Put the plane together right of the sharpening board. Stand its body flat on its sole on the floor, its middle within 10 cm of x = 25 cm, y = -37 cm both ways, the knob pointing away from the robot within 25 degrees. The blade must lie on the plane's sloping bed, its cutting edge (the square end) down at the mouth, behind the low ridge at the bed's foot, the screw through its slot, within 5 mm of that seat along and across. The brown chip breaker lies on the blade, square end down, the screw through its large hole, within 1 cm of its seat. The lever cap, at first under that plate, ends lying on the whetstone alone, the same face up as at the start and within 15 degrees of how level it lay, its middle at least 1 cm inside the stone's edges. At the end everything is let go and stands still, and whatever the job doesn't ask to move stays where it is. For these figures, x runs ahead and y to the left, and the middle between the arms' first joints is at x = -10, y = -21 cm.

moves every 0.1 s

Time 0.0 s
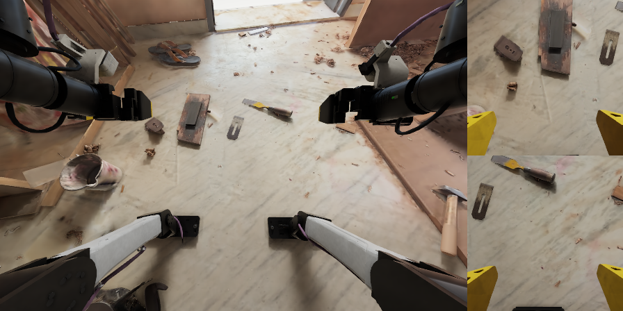C567 R567565302499589545600502499094 L437564305502588548600499498094

R489510508498500500495 L492507488497497499485
R478520515496500501495 L484514476494495499485
R462534526494501501500 L474523457491490498492
R456543533493504501500 L471526444490489497500
R451548538495508500500 L470528436489487496500
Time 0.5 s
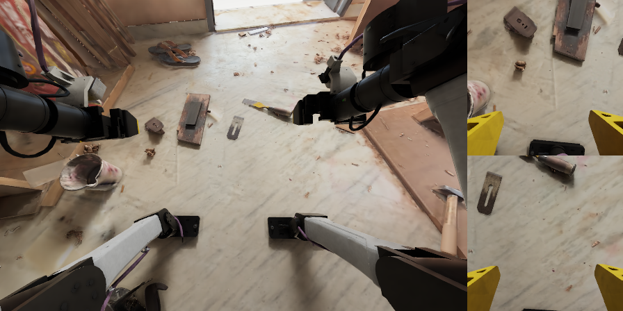C567 R553576309496593537600503504090 L426572293497592538599498514080

R450549541497511498500 L472530434488486495500
R449548543501514497500 L475531435487486495500
R449547544504515496500 L478532436487486495500
R449548544507517496500 L482528437488486495500
R449548544510517496500 L484526438489486496500
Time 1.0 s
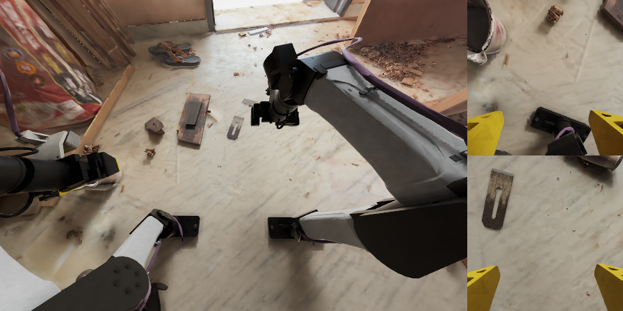C567 R529598323503594533600498496090 L413585268494597522590496543080

R448549544513518497500 L488523438489486496500
R448549543515518498500 L490521438488486496500
R449547542517518499500 L494519437488486495500
R450544541519517500500 L496517437488486494500
R456534539520516501500 L500516437488486492500
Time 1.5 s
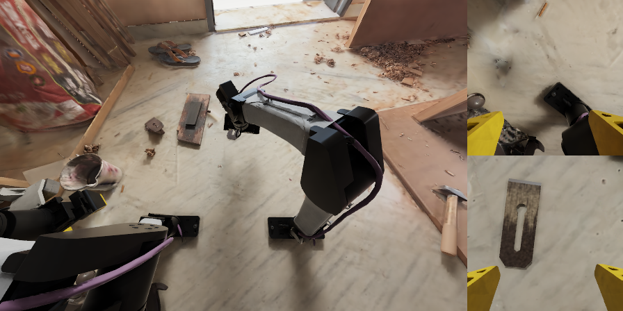C567 R507622335513590542598495482090 L406593244495600507573499568080

R461524538520514502500 L502515437489487491500
R476506530517511502500 L505514435490487489500
R489495522513508502500 L506513434491487489500
R498490514509506501500 L508512431492487489500
R500490510506505500500 L509511428494487490500
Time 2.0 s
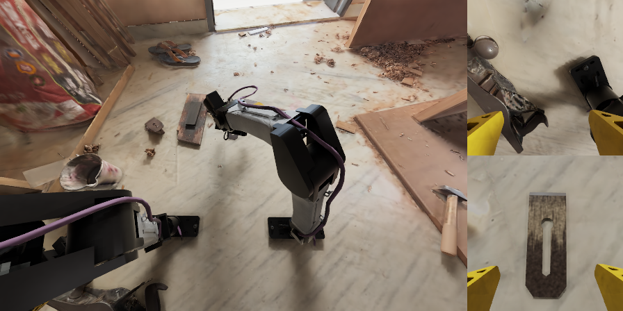C567 R499628342514584552596500474090 L407599217509600497551498586080

R501492508505504499500 L510509426495488492500
R501493507504503499500 L509506426495490494500
R501496504502502499500 L507503434495493497500
L506502443495495498500
L504499465497499499500
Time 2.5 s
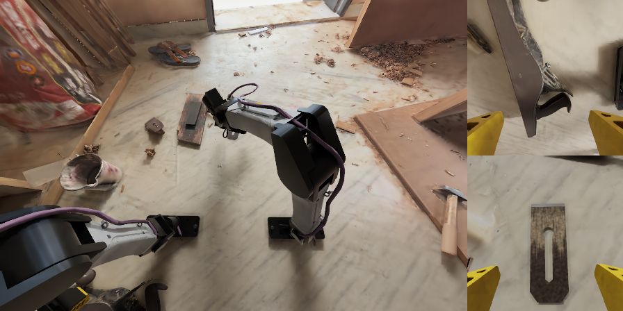C567 R499625344516582555596501471090 L410604191516599495533499594080

R500503499 L501497482
R501504498 L500496495
R500503498 L501495498
R500501498 L501495499
R500501498 L501495499
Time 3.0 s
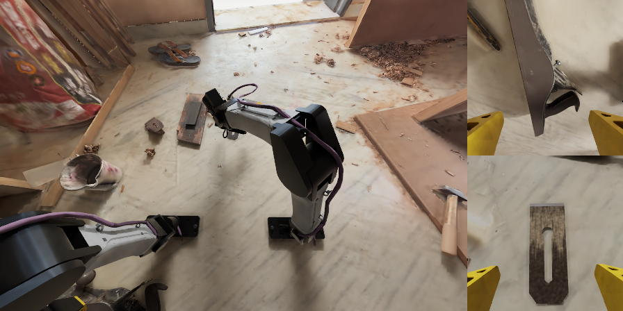C567 R499626344517582554596500470090 L409603188516599493535501594080

L502496500
L503499501
L504500502
L503500502
L502500502
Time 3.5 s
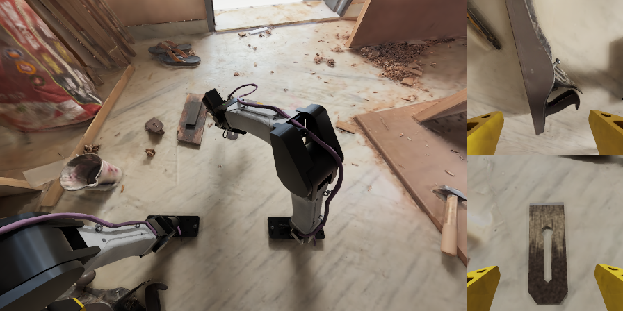C567 R499626344517582554596500470090 L410603188516598494535500594080

hold
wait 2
R500508499 L500508495500499500500
R500515499 L501515491500498500500
R500524498 L501528488500497500500
R500532497500501499500 L500539488
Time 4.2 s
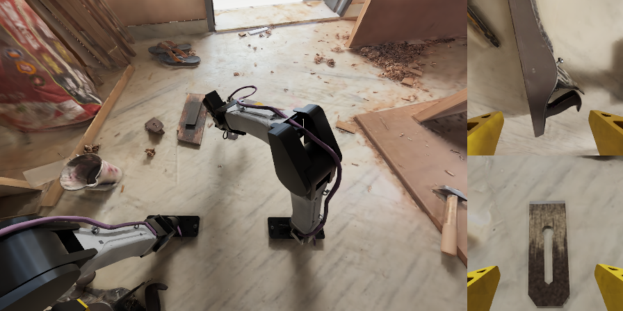C567 R499629344517582554596500471090 L411607187518598496533498595080

R500532497 L499546491
R500528499 L497547492
R501519501 L495542493497500502500
R502514502 L494537493496500503500
R502511502 L494528493496500503500
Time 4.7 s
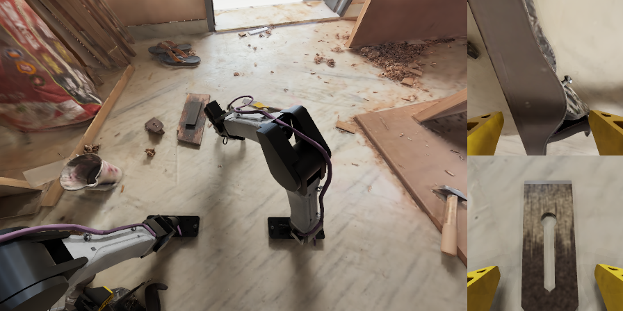C567 R498638343517583553596499471090 L412622186519598497532497595080

R503512501 L495523494496500503500
R503513500 L495515495497500502500
R504515500 L497510497
R504515499 L498507498499500501460
R504515499 L499506500500500501460
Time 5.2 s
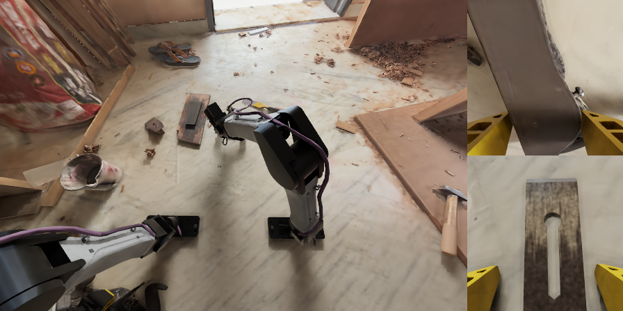C567 R498640344516582555596501471090 L411625185517598495532499595056

R505514497 L500506500500500500460
R506515496 L499506499499500500460
R506515495 L499506499499500500460
R506515495 L499506499499500501460
R505515494497500499460 L500506500
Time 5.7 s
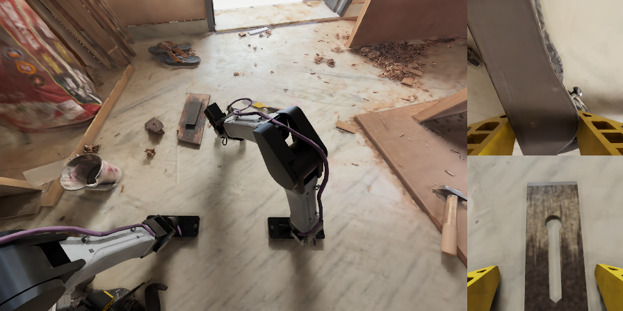C567 R498640344517581557595501470081 L411625185517598495532499595051

R505515494497500499460 L500506500
R505514494496500499460 L500506500
R505515493496500499460 L500506500
R505514493496500499460 L500506500
R504514492496500499460 L500506500
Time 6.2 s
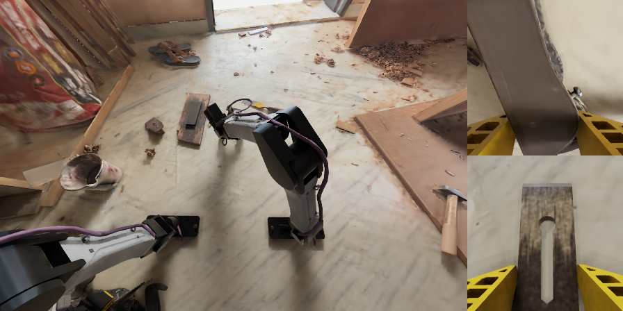C567 R498640345517580558595501470056 L411625185517598495532499595051

R504514492495500499490 L500506500
R504514492495500499490 L500506500
R504505492495500499490 L500506500
R505496492495500499490 L500506500
R511480492495501499490 L500506500
R516464492495503499490 L500506500
R530445492494506499490 L500506500
R542427494494509499490 L500506500
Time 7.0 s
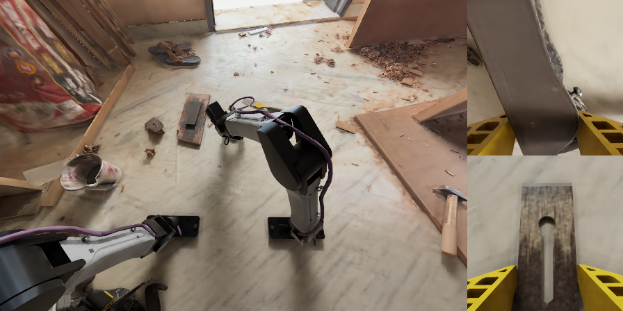C567 R503638342521584550594495468055 L411625185517598495532499595051

R552410498498513500490 L500506500
R555397503502515501490 L500506500
R555390503506515502490 L500506500
R556391500508515501490 L500506500
R558396495508514501490 L500506500
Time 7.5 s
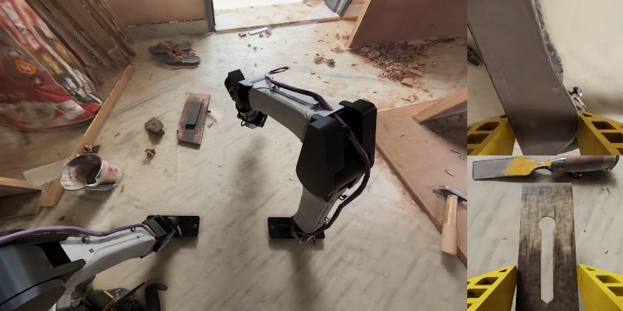C567 R524613342530587540587492451055 L411625185517598495532499595051

R560399492508514500490 L500506500
R560401491509514500490 L500506500
R560402490511514500490 L500506500
R553409488512512500490 L500506500
R546417486512510499490 L500506500
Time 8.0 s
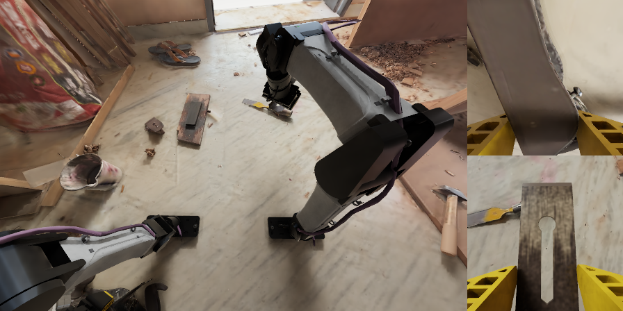C567 R545589343536586536577494436055 L411625185517598495532499595051

R530435486511506499490 L500506500
R518449488510503499490 L500506500
R511458490509501498490 L500506500
R508459494510501498490 L500506500
R507459496511500499490 L500506500
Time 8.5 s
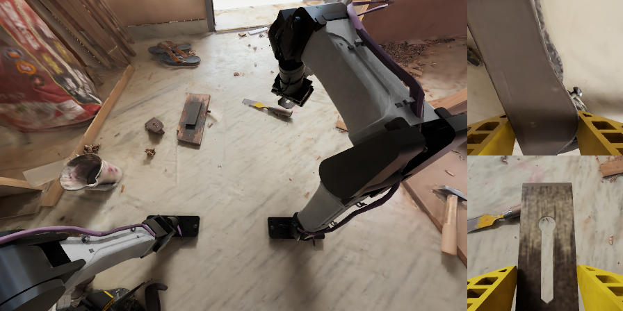C567 R549584340538586533574493433055 L411625185517598495532499595051

R507459498512501499490 L500506500
R507463497511501499490 L500506500
R505470497509501498490 L500506500
R505482498506500498490 L500506500
R503495500 L500506500
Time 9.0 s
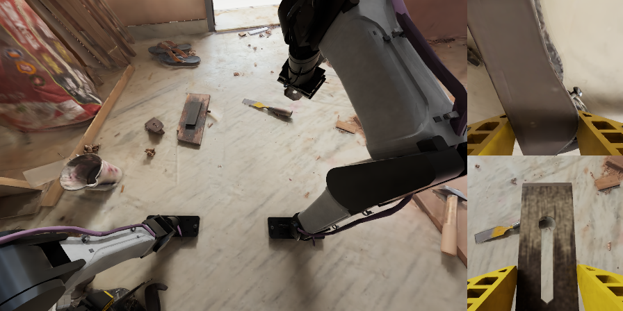C567 R551573339538582542574500432055 L411625185517598495532499595051

R501504502 L500506500
R499507503 L500506500
R499507503 L500506500
R499507503 L500506500
R499506502 L500506500
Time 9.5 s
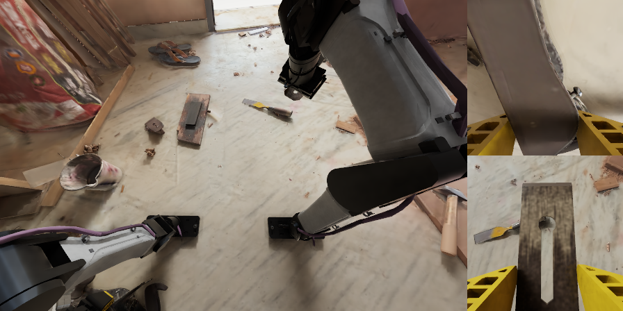C567 R551573339539582542574500433055 L411625185517598495532499595051

R499505502 L500506500
R499503502 L500506500
R499502501 L500506500
L500506500
L500506500
L500506500
L500506500
L500506500
L500506500
L500506500
L500506500
L500506500
L498492500498501501490
L496478499497501502490
L490463504495505504490
L484449509493508506490
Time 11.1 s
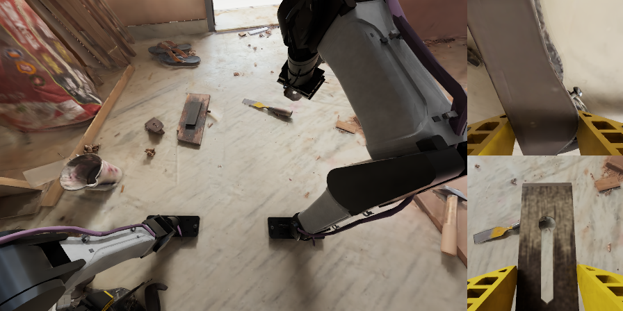C567 R551574340539582542574500433055 L410625186517598495533499594051

L476435521492514510490
L471423530491518514490
L468418541491522519490
L468420551492524521490
L468424560495525523490
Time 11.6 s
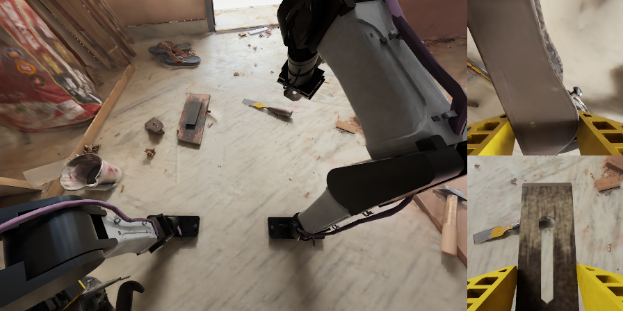C567 R551574340539582542574500433055 L398608200499599489557510582051

L468426565497525526490
L469426568500524530490
L470425568503521534490
L473424570507520536490
L474423574512519537490
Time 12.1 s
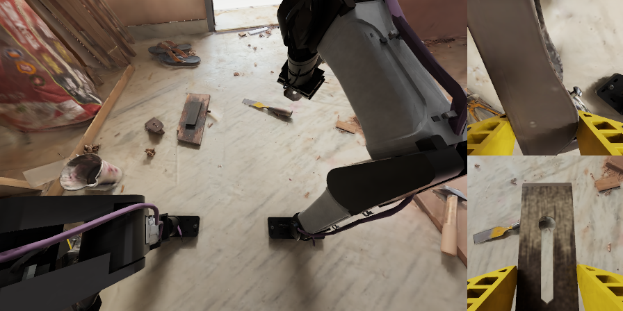C567 R551574340539582542574500433055 L392593227478598500579518559051

L480424578518518536490
L485424582523518535490
L494425586529517531490
L501425589533517528490
L511427590537517521490
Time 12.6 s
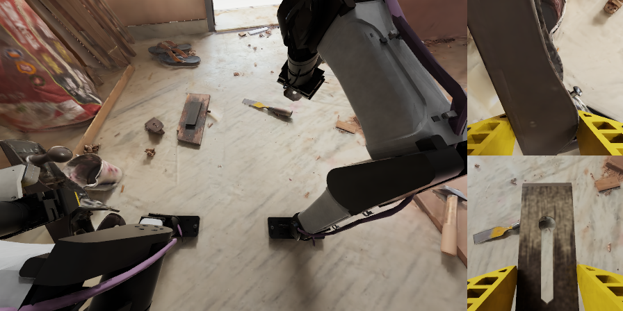C567 R551574340539582542574500433055 L396585254471593524590517541051

L519428590540517516490
L528431589541516509490
L536433588542516503490
L545437585541516496490
L552439583541515490490
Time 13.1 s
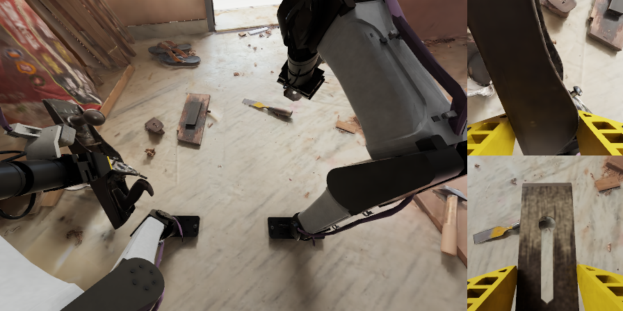C567 R551574340539582542574500433055 L413582278492589544597497525051

L558444579537515484490
L564450577534515478490
L571456572528515473490
L577460568524514469490
L583462561519514467490
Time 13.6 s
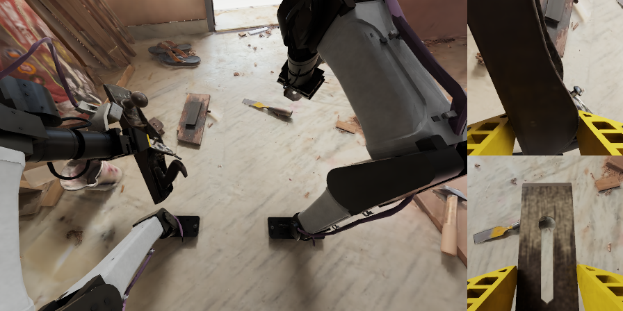C567 R551574340539582542574500433055 L437584294523588542595470511051

L588463556516514465490
L593463550512514465490
L598464545509515464490
L601464539507515465490
L604464534505514464490
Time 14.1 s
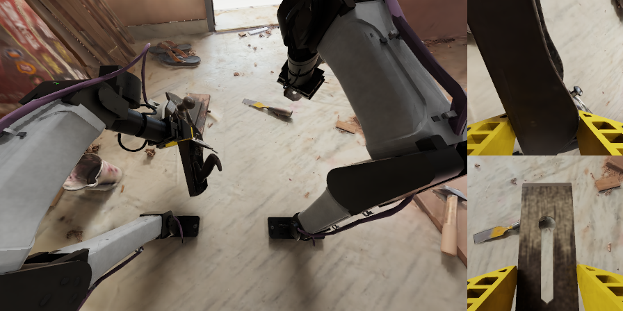C567 R551574340539582542574500433055 L465594304545587520588453507051

L606462530504513465490
L608459527502513465490
L610457524502513466490
L612452523502512465490
L613448521504511464490
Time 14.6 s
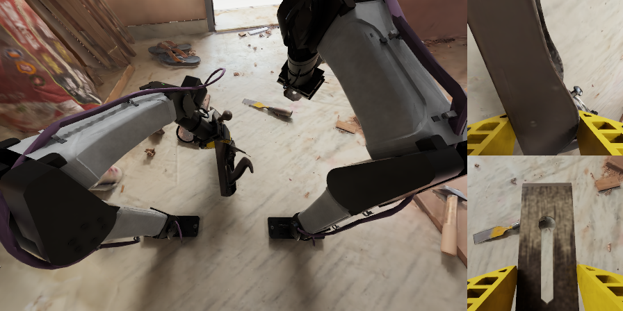C567 R551574340539582542574500433055 L494608307550586496586450508051

L613446519503511463490
L607446517503510461490
L600447514503510460490
L587447512504509459490
L577445511505509458490
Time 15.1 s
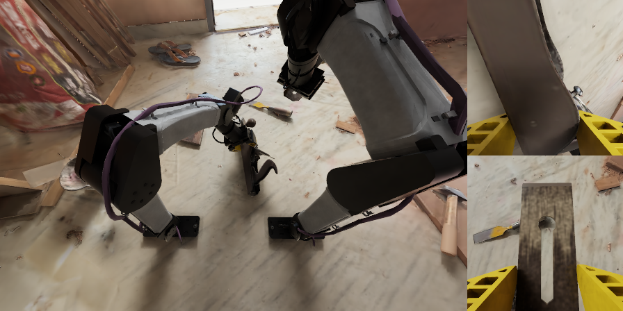C567 R551574340539582542574500433055 L518621309554583487584446509051

L565443511507508456490
L558443510508509455490
L546453506507509458490
L537464504506509463490
L529477503505508469490
